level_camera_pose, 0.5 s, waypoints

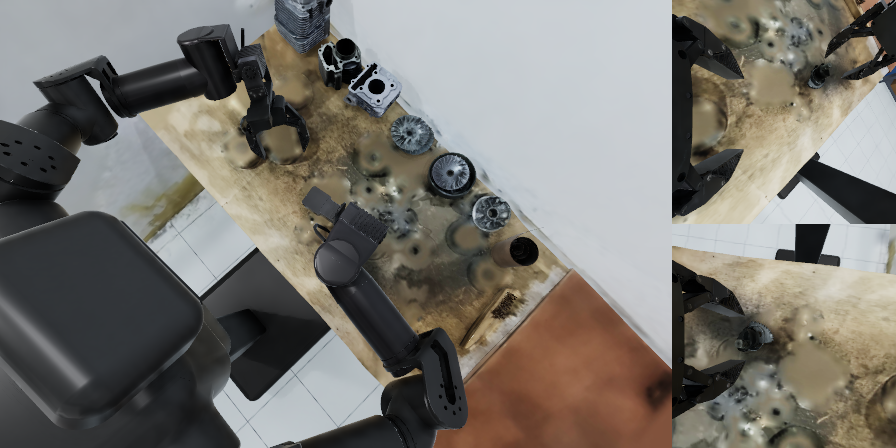R 45 817 106, -1 100 0, 59 1 81, 70. L -128 795 333, 17 87 -47, -98 11 -15, 103. Camera 912, 1 98 18, 100 -1 0
R511704277499600500559501581070 L468699333517587453402511485103

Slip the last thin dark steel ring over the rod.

R541695245499600500559500581070 L439709373501600498402501520103
